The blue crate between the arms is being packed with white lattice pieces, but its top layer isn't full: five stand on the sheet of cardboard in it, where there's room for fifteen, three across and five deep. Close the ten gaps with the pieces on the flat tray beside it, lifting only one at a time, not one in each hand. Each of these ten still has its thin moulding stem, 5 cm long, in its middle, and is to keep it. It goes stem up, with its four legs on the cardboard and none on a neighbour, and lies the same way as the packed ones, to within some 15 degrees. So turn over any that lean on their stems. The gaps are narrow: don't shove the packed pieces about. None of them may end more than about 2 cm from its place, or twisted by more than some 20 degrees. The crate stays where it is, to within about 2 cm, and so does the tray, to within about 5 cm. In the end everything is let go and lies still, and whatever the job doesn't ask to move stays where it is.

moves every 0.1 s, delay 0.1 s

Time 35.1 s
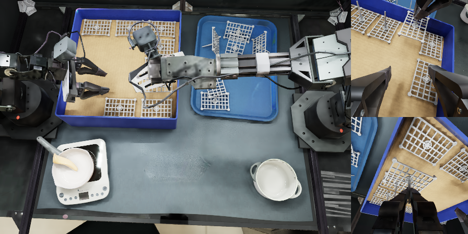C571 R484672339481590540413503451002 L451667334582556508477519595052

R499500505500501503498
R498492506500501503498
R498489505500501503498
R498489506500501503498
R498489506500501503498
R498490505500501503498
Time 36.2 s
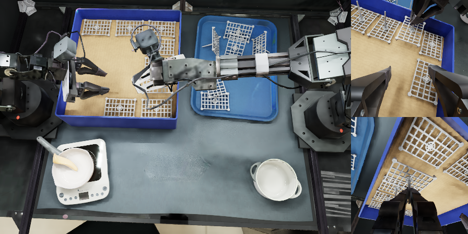C571 R484673341479589540413501451002 L451667334582556508477519595052

hold
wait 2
R500502502500501501498
R499504503499502501498
R500511502
R501517502
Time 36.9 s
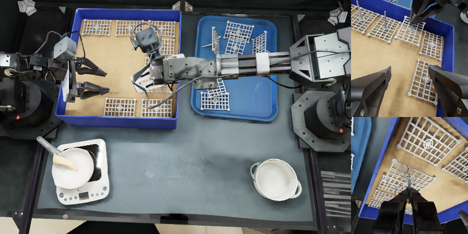C571 R483673341477589540412499453002 L451667334582556508477519595052

R502521500
R503523500
R503521500
R503518500500499497498
R504515500500500497498
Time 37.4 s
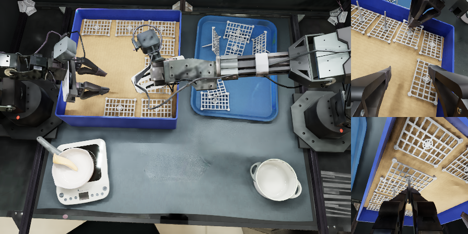C571 R483675341476589540412497453002 L451667334582556508477519595052

R504514500500500497498
R504514500500500496498
R504513500500500497498
R503511500500500497522
R502505500500500498522
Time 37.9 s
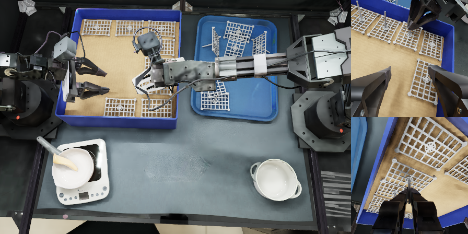C571 R484678341478589540412499453007 L451667334582556508477519595052

R502487498500500499522
R502470496500500500508
R502446493
R502427492
R512421500500503501500
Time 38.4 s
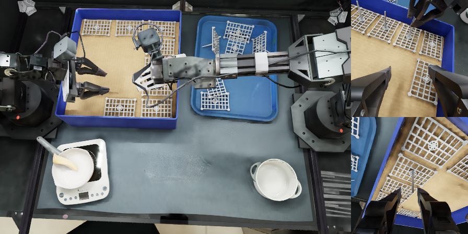C571 R486668342482590540411502455028 L451667334582556508477519595052

R522425508500507498500
R535456526500511496500
R543485542501514495500
R547511552501518493500
R547525554501520491500
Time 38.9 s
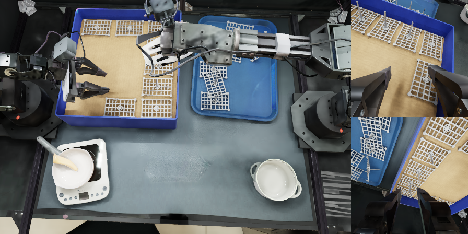C571 R500655353496590543405510470028 L451667334582556508477519595052

R546530550501519491500
R545532549501518492500
R543533549501517493500
R542534548501515493500
R536535542501512494500
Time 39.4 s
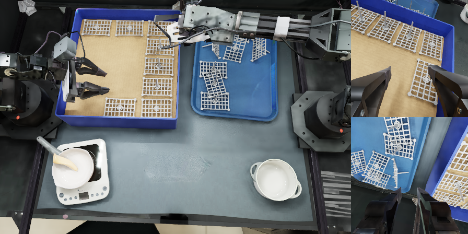C571 R520670375519589541403522497028 L451667334582556508477519595052

R532538537501509495500
R522536525500505497500
R514535517
R506523507
R502512502
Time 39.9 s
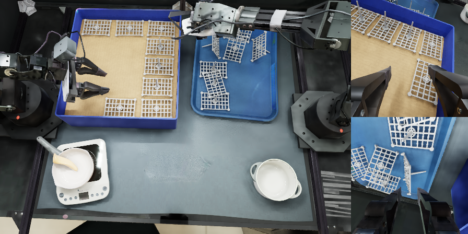C571 R530684386526588540404526505028 L451667334582556508477519595052

R501504499
R501503498
R501502499
R501502499
hold
R500501499
R500500499
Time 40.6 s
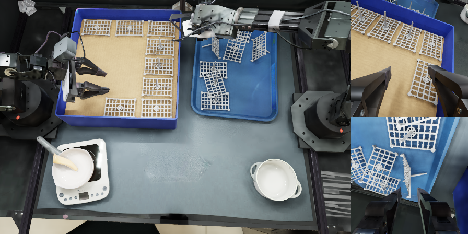C571 R530685386526588540404527505028 L451667334582556508477519595052

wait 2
R503511504
R506521508
R507524510
R508522512
R505513509
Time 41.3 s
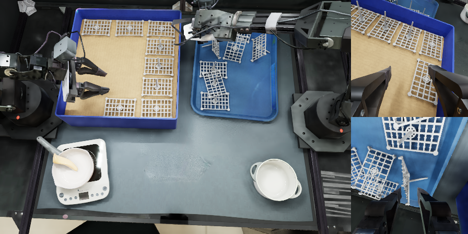C571 R532692388526588540404527504028 L451667334582556508477519595052

R503506505
R501501502
hold
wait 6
R503499500500500499496
R506498500
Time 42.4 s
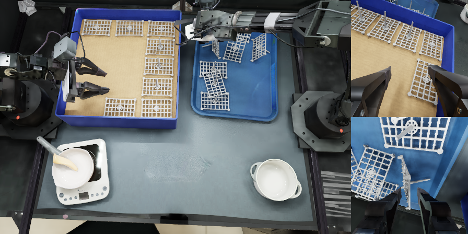C571 R532693389527588540404527505028 L451667334582556508477520595052

R508496500500499500494
R509494501
R505491501501499501494
R501491501501499501495
R498492500
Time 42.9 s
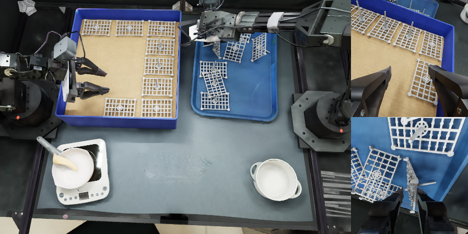C571 R536694389528588539404528505018 L451667334582556508477520595052

R498493500
R498493500
R498493500
R498494500501499501495
R498496500500499501495
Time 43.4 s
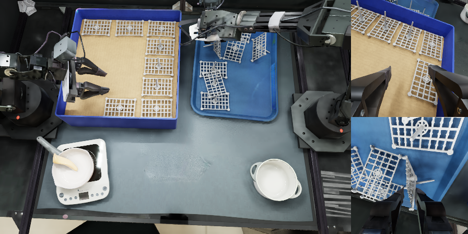C571 R536693390527588540404527505015 L451667334582556508477520595052

R499498500
hold
hold
hold
R500500500500500500486
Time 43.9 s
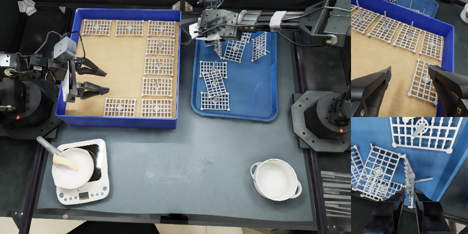C571 R535692390527588540404527504009 L451667334582556508477520595052

R500500499500500500486
hold
hold
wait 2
R500485500
R500468500
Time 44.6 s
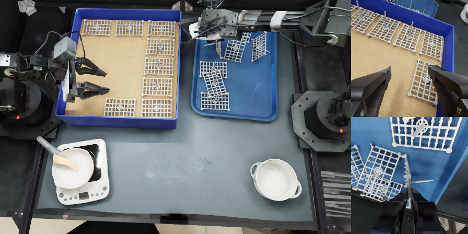C571 R536692389527588540404527504003 L451667334582556508477520595052

R499444500
R497427502
R491421498495497509498
R486421494489493517498
R474435488482489526498
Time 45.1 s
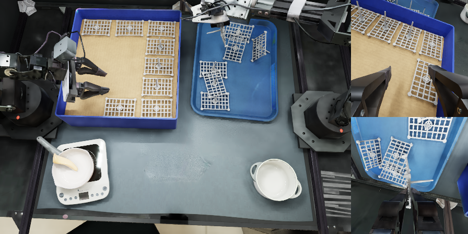C571 R533662386515594532402517495003 L451667334582556508477520595052

R465450482477486532498
R458472477474484534498 L508491506499497501471
R453483475474484535498 L516483512499494503471
R452494475474484536498 L523475516498491505482
R453500474473484536498 L526471517499489506500
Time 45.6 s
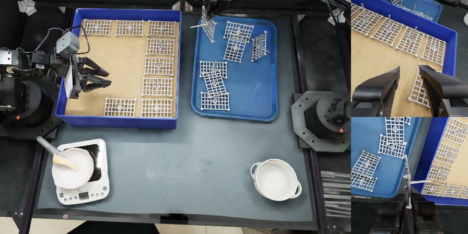C571 R518653377468595497409468474003 L455663338580559513468522592024

R454507473472485534498 L532465520499485508500
R454512474471485533498 L537460524499481509500
R452514471471485532498 L541456527499479510500
R451513472472486531498 L543455529498478511500
R457511475477489525498 L543462529498482508500
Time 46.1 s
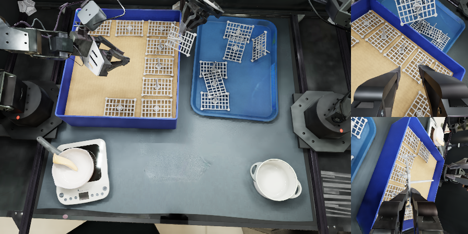C571 R498657365434559452445420476003 L470648348563572531439521577024

R462508478482492519498 L542469528498486506500
R473501485490495512498 L532490521499492502500
R484498491495497506498 L523506514500496500500
R492496496499498504498 L513506507
R495496499500499503498 L507498503
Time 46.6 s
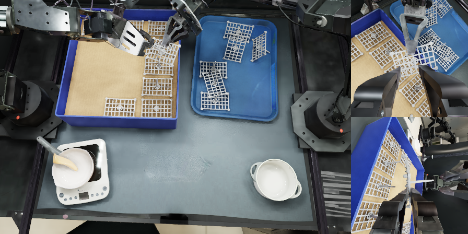C571 R490660361430540441460410486002 L483648355553577536429517569024

R495498499 L503493502
R495497500 L501492502
R496498500 L501491502
R498498499 L501491502
R499499499 L501492501
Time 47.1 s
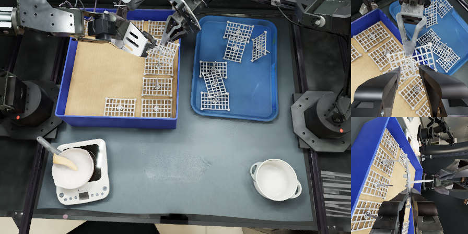C571 R489659361430539440461409486002 L483647356554576536429517569024

L501494501
L500495501
L500497500
hold
hold
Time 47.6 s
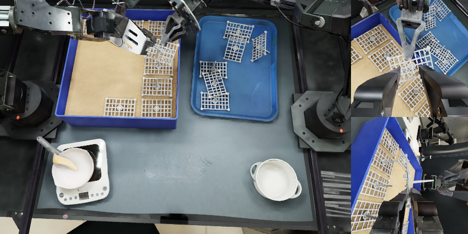C571 R489659361430539440462409486002 L483646356555575537429518569024

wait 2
L503509497504498498500
L506518495508496495500
L508528495508498498500
L509532498506501501500
L504525502504501503500
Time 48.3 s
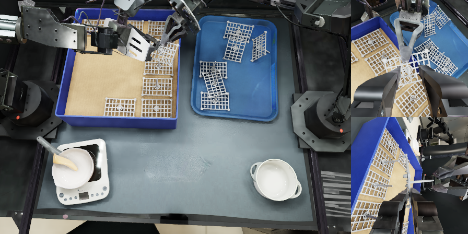C571 R489659361430539440462409486002 L486650356557569545427518566024

L500516501502501502500
L497511500501501502491
L497510499500501503491
L497509499500501503495
L496509499
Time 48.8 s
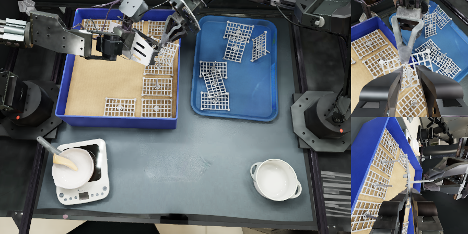C571 R489659361430539440462409486002 L487652356558568545427517567016

L497508499
L498505500
L499503500500500501483
L499502500500500501483
L500501500500500500494
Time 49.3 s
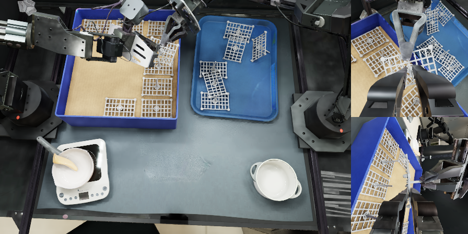C571 R489659361430539440462409486002 L487654356557569545428516567001

hold
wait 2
R500500500500500500535
R500499501500500500535
R512493510500500500525
R524487520501499500506
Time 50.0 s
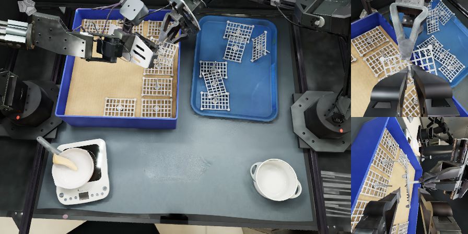C571 R489659360431539439462409486035 L486654356556569545428515567001

R545489533509493496500 L485501497
R561491543518487494500 L470504495
R570498543526480491500 L448504497494494505499
R574505540530476489500 L434504500490488510499
R575511536533473487500 L423504504484481516499
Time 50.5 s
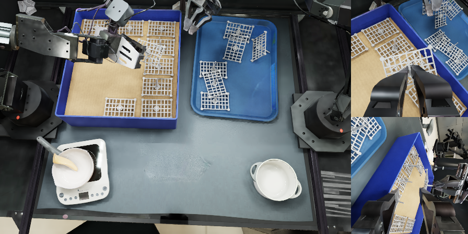C571 R514660375450561438459421455036 L471656356549574545423514562001

R575513535534472486500 L419506507481477520499
R575517535532474486500 L418512506480477520499
R575520535530476487500 L421515505481478519499
R566529528523483490500 L438528503487486512499
R555536519516490492500 L452540502492492507499
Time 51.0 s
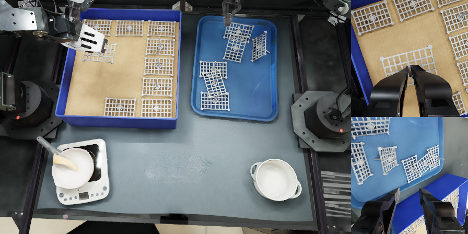C571 R546671387488591461476459412036 L435664360512594533405501531001

R533538508509496495500 L473543500496497503499
R516537499504499497500 L488541500
R507523497 L497526499
R504512497 L499513499
R503505498 L499505500
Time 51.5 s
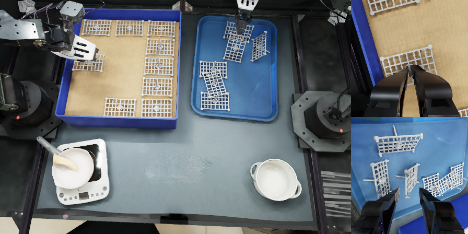C571 R552681388491594466477465409036 L430675360510594531404501530001

R503504498 L500503500
R503503498 L500502500
R503503498 L500502500
R502503499 L500502500
R502502499
hold
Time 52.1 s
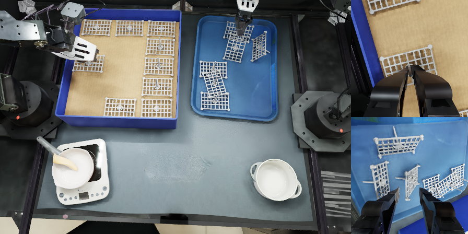C571 R552682388491594466477465409036 L430676360510595531404500529001

hold
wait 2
R499510496 L500504501502500499499
R499521492 L500509501503500499499
R497524491 L501511500
R497524491 L501510499
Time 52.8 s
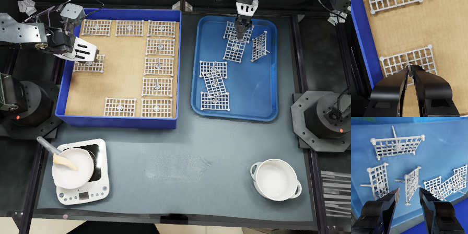C571 R552687386491594467476466409036 L429678361510594533404500528001

R498517494 L501507498
R498509496 L500504498
R499505498 L500503498
R499503498 L500503498
R499503498 L501503498
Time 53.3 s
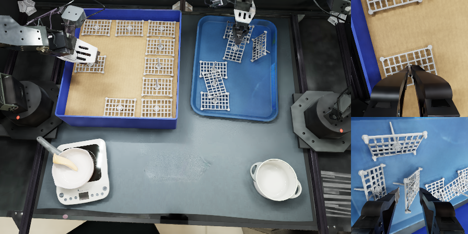C571 R552690385491594467476466409036 L430679361511593534404501528001

R499503498499498500495 L500503497
R499502499499498500495 L500503497
L500503498
L500503498
L500503498
L500503498
R498498497 L500503498
R498497493 L500503497
R497497490501500500493 L500502497499501501523
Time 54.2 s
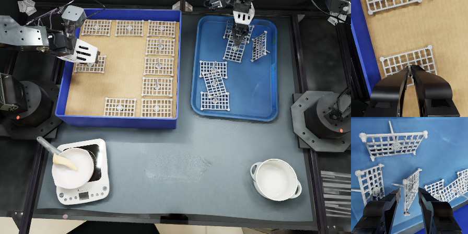C571 R551691384492593465478464409032 L430679361511593534404501528001

R498495489501501500493 L500502497499501501523
R498494489501501501493 L500492497499501500517
R499494488 L500482497
R499494492501501500494 L502475497
R500495496 L506470498
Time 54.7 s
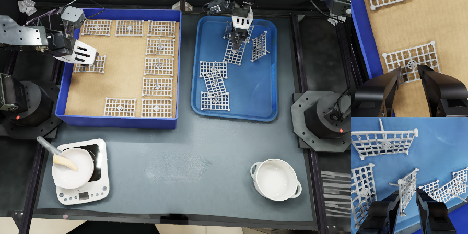C571 R550691379492593465479464409021 L428677360509594532404499528023

R501495499501501500494 L514467500499499495500
R502496499 L520465502497497494500
R502496499500501500495 L526464503496495492500
R501496499 L528465504495494491500
R501497499500501500485 L533469507493493490500
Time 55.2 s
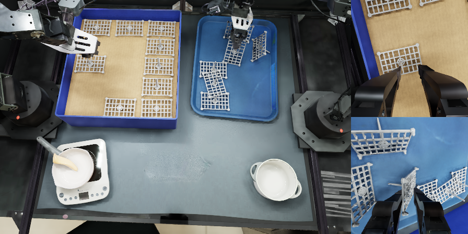C571 R550690379492593465478464409009 L437664359515595527403509522023

R501499500500501500486 L537474509492492488500
L540477510492491487500
R502501502 L542477510492491487500
R502485501 L543477510491491486500
R502469501 L543478511491490485500
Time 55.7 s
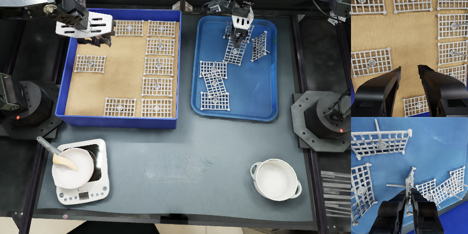C571 R550689378492593465478464409003 L452659361525595517403523509023

R498445499503498500497 L543478511490489484500
R493429499506496500498 L543477511491490484500
R484433491518487496498 L544476511491490484500
R475444483529478493498 L543477511491490485500
R467460476535472491498 L543477511491490485500
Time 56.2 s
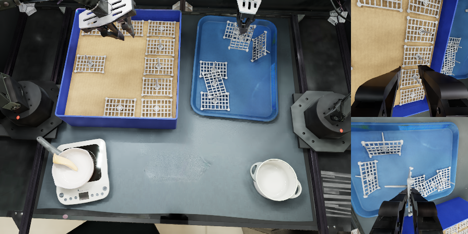C571 R546664375505599487491487401002 L471654365541591506410542487023

R464471476537471490498 L543477512492490485500
R465481479537472490498 L543476511493491486500
R465485480537473491498 L543476511493491486500
R465488479538473491498 L540478509495493488500
R466492478538473490498 L538480507496494489500
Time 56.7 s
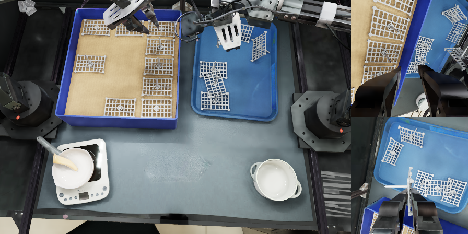C571 R532657365514588545534538414002 L488651368554584501420551470023

R463495475537473489498 L536482504497496490500
R461498473537473488498 L536482502498497491500
R463498475531478490498 L530485498499498493500
R466498476524483493498 L524488496500499494500
R479499487514491496498 L520490494501500495500
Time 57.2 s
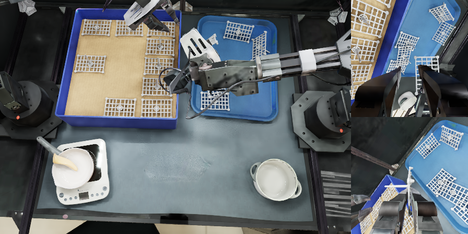C571 R517656354504559580566559453002 L500652368558581500424554463023

R488499495507496499498 L519491493502501495500
R494498501503499500498 L513488495502501496500
R496498501 L508485498502501496500
R496499501 L505482501502500496500
R496499501 L504481501502500496500
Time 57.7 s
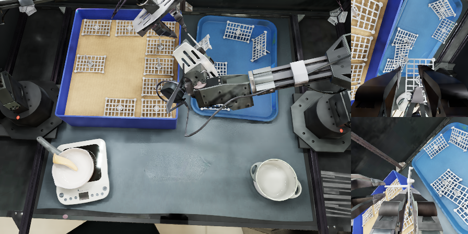C571 R516656353503557582567560457002 L503654367558581499424554463023

R497499500 L504481501502500496500
R498499500 L504481501502500496500
L502485500502501496500
L500488500501501497500
L500492500
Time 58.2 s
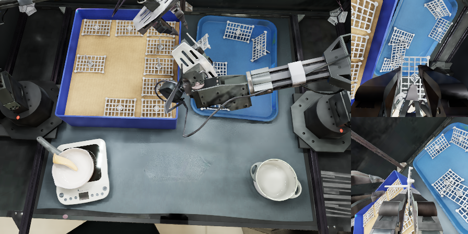C571 R515655354503556583567561457002 L504651367561579500426557464023

L500496500
L500497501
hold
hold
hold
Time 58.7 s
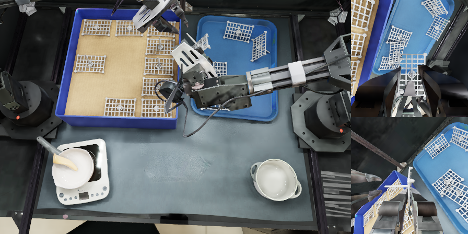C571 R515655353503556583567561457002 L504650367561579500426557465023

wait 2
L504501496
L510502491500500499500
L516508487499500498500
L520514485
L518518488
L515517491
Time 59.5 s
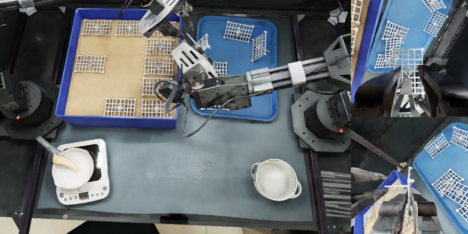C571 R515655353502556583567561457002 L509651363563577500427559465023

L509512495
L504508497
L502506498
L502506499
L502506499
L502505499499499500491
